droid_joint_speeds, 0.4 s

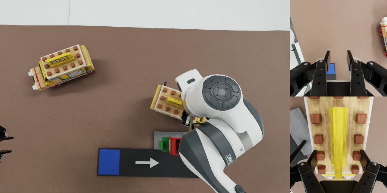R joints -34 8 63 -111 -12 114 -36, 519 -159 195, 2 -5 -100, 94 -33 4, 78. L joints 4 -32 -5 -132 -3 102 -83, 393 411 292, 1 0 -100, 100 -8 1, 36. Camera 450 10 878, 15 -2 -99, 0 -100 2

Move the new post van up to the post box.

[0.37, 0.35, -0.06, 0.31, -0.29, -0.14, 0.17, 0.56, 0.00, 0.00, 0.00, 0.00, 0.00, 0.00, 0.00, 0.58]
